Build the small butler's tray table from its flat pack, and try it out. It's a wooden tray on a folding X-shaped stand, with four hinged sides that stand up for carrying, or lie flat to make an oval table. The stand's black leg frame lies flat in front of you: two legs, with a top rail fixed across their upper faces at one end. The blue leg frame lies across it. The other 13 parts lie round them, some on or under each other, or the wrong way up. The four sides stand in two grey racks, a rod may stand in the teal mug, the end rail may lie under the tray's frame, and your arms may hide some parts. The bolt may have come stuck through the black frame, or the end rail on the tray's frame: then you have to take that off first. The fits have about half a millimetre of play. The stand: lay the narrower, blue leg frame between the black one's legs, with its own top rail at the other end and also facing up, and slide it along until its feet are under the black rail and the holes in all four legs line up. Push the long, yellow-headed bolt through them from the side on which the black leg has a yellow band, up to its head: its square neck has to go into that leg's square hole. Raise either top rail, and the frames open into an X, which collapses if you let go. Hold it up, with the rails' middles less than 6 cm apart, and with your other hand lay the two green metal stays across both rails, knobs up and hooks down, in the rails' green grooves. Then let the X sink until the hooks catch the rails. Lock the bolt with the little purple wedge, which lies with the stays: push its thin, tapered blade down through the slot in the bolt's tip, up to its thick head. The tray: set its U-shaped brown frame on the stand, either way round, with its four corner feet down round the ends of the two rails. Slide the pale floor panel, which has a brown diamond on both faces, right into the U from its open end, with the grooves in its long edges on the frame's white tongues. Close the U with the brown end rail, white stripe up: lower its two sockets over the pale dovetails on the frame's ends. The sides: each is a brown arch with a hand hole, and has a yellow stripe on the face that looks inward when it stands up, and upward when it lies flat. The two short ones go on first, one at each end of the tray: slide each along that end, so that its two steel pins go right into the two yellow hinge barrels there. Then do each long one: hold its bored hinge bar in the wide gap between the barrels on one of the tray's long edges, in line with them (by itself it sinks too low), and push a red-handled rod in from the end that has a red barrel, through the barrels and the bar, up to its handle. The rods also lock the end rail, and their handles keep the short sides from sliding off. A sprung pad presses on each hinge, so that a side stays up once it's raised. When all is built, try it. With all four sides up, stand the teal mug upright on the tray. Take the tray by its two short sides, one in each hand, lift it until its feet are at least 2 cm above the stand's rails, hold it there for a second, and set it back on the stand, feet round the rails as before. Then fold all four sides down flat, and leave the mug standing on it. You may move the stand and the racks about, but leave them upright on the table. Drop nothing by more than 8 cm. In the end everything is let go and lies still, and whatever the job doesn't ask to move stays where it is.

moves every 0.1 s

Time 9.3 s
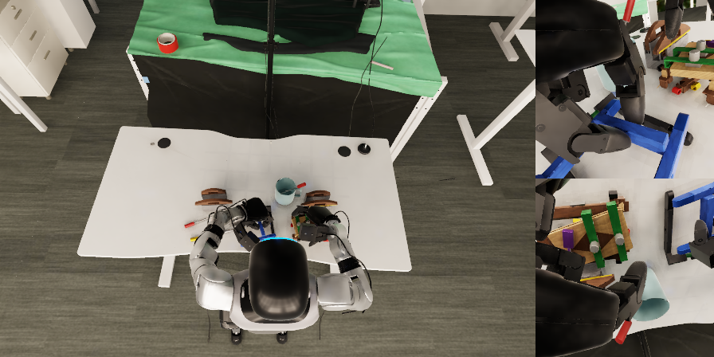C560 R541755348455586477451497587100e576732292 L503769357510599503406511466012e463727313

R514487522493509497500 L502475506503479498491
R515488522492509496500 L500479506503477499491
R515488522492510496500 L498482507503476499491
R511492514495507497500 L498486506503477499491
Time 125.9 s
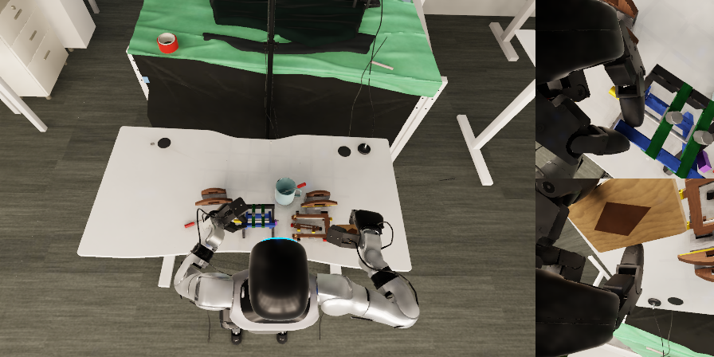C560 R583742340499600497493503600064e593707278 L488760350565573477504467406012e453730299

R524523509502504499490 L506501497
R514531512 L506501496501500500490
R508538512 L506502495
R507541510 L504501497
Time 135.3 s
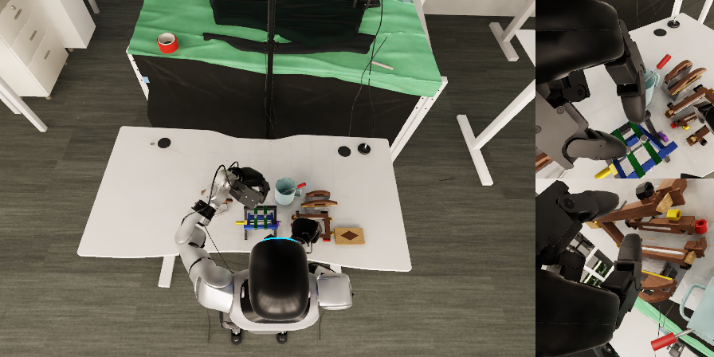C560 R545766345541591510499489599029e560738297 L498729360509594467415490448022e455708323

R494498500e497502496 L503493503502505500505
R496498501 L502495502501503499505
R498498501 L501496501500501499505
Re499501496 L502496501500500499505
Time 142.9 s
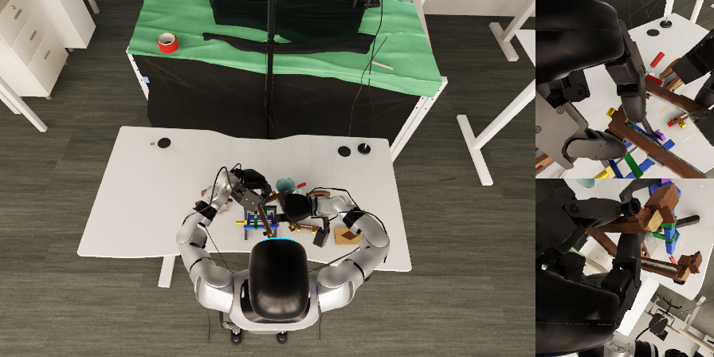C560 R527738354476591534410491458016e581703320 L499731359509594467413491451023e456709323

R493493505500487502490 L500500500500500500505
R497493505500493502490 L500500500500500500505
R499493505 L500500500500500500505
R499492505500502503490 L500500500500500500505
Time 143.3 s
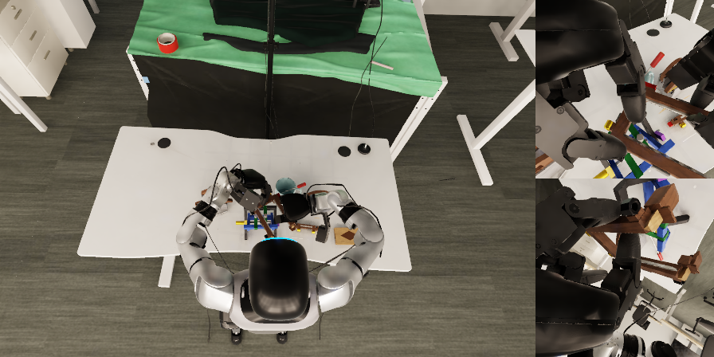C560 R526739354473591531414492449016e577702323 L499731359509594467413491451023e456709323

R498490506500502503490 L500500500500500500505
R497490505500502504490 L500500500500500500505
R497490505500502504490 L500500500500500500505
R497491504501502504490 L500500500500500500505
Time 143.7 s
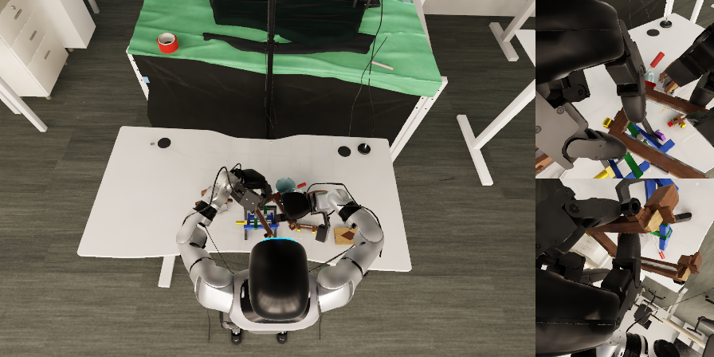C560 R526738354472591530414491450016e577702323 L499731359509594467413491451023e456709323

R499494504 L500500500500500500505
R499496503 L500500500500500500505
R500498501 L500500500500500500505
L500500500500500500505
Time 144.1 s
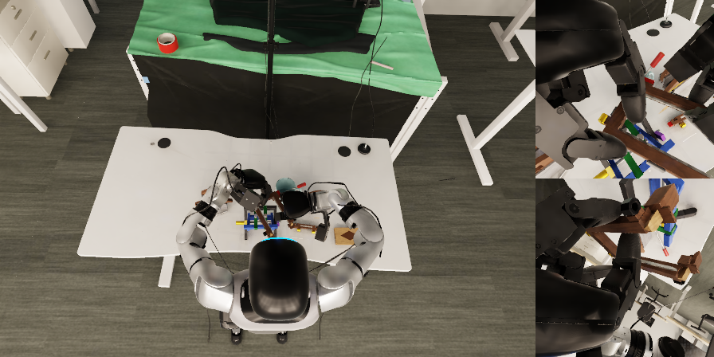C560 R525736355471590531414489451016e577702323 L499731359509594467413491451023e456709323

L500500500500500500505
L500500500500500500505
L500500500500500500505
L500506498500500500505
L500511496501500500505
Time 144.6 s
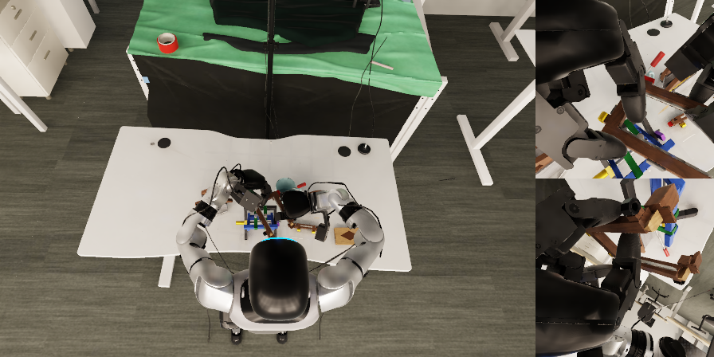C560 R525736355471590532414490451016e578702323 L499732359509594467413491451023e456710322

L500510496501500500505
L500509497501501500505
L501508497501501500505
L501509497501501500505
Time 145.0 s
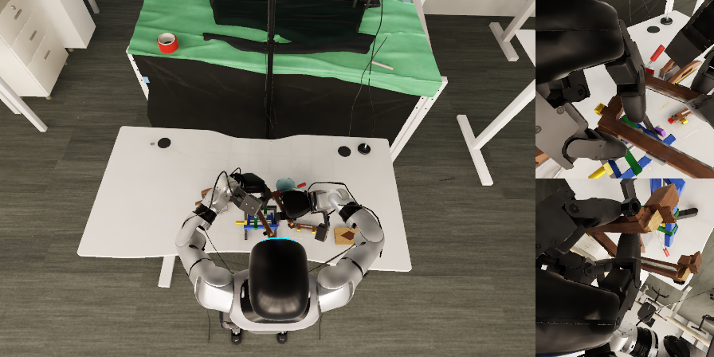C560 R525736355471590532414490451016e578702323 L499735358509594468413491451023e455712321

L501506497501500500505
L501506497500500500505
L502507497500500500505
L501508497500500500505
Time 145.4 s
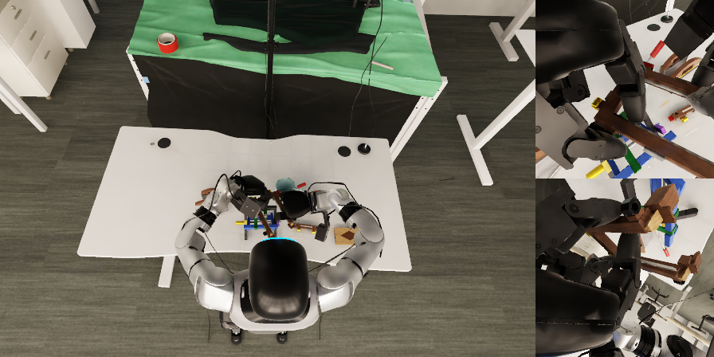C560 R525736355471590532414490451016e578702323 L499737357509594469414492450023e455713320

L502507497500501500505
L501505497500501501505
L501503498499501501505
L500502498499501501505
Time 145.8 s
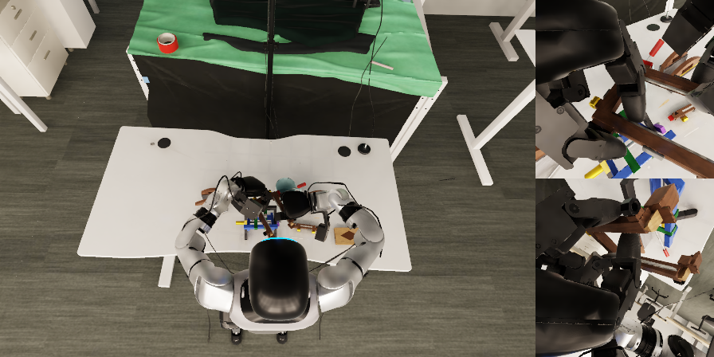C560 R525736355471590532414490451016e578702323 L500738357509595469413492451023e455713320

L500502498499500500505
L500502498500500500505
L500501499500500500505
L500500500500500500505
L500500500500500500505
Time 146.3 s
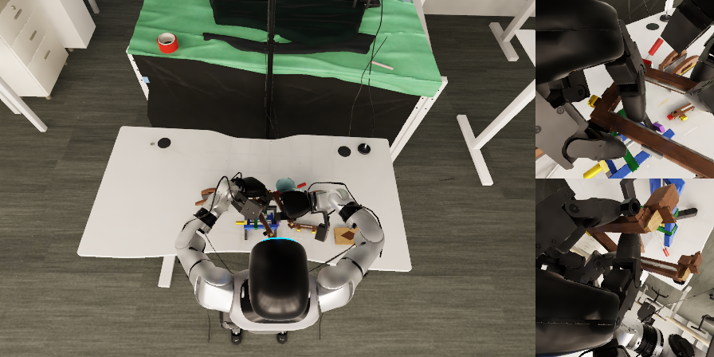C560 R525736355471590532414490451016e578702323 L500739357509595469413492451023e455714320

L500500500500500500505
L500500500500500500475
L500500500500500500475
L499500500499500501483
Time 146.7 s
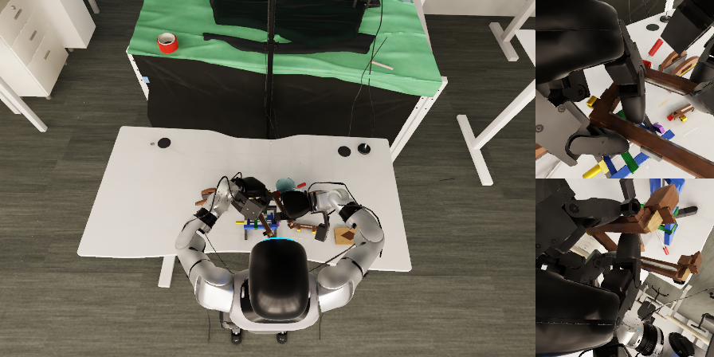C560 R525736355470590531414489450016e578702323 L500739357509595469413492451016e455714320

R501501501 L499500500500500501486
L499500500500500501487
L500500500500500500487
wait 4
R501501500500500499522
R500500500500499500522
R500500500500500500518
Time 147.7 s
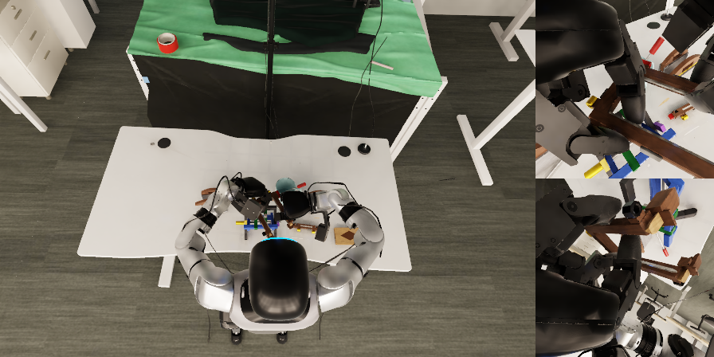C560 R525736355471590531414490450023e578702323 L499739357508595469414491450016e455713320

R500499500499500500512
R501493497500500501509
R503487495499499501507
R504483492499499501506
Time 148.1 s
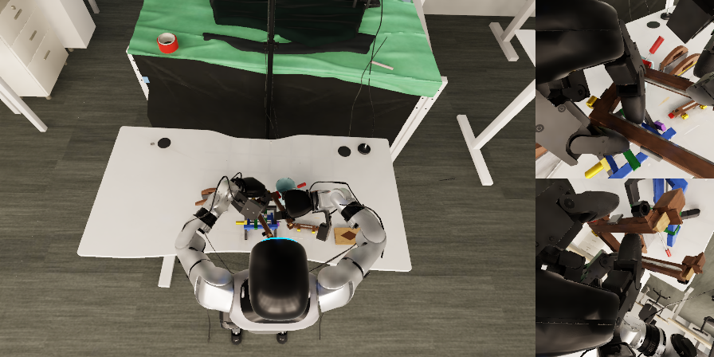C560 R527734355472590532413490452028e579700322 L499739357508595469413491451016e454714319

R503482491499498501505
R504488491494504501505 L499499499500492499490
R505495492490509501505 L498499498500484499490
R505503493486513501505 L496498497501478500490
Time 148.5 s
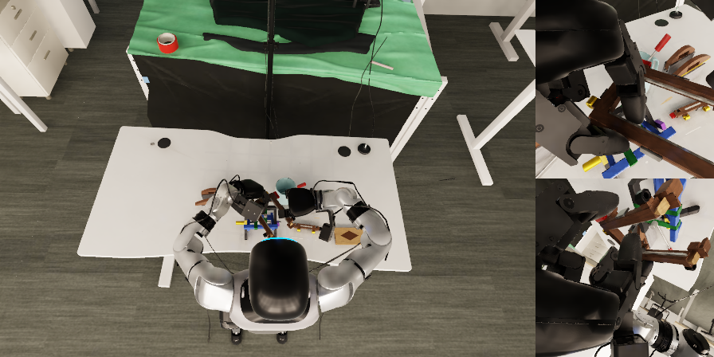C560 R529730353475592529410488459028e581698320 L499740355512594468419490442016e453715317

R504510494485515501500 L497497499502477500490
R503513495484516501500 L496496499502476500490
R504513496484516501500 L496497499502476500490
R504513497484516501500 L495497499502476500490
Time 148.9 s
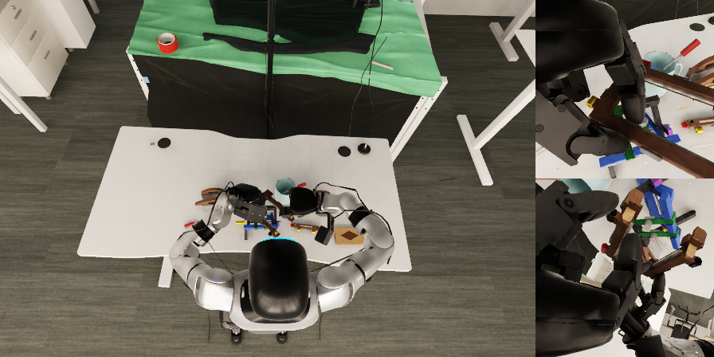C560 R531735353480596518403483480028e583700318 L498740353519594472437490423016e451717313

R504514496484516501500 L495497499502476500490
R504514496484516501500 L494497499502475500490
R504514496484517501500 L494498499502475500490
R504514496484517501500 L495500498502476500490
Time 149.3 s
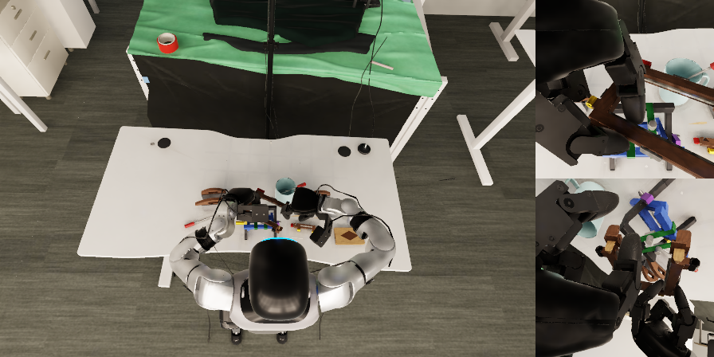C560 R533739352482598505402482503028e584702316 L496739351526594479461490408016e451720312

R504514497484517501500 L495502497502476501490
R504513497484516501500 L494508497501476501490
R504514496485516501500 L494513497501476501490
R504514496485516501500 L494521498502476501490
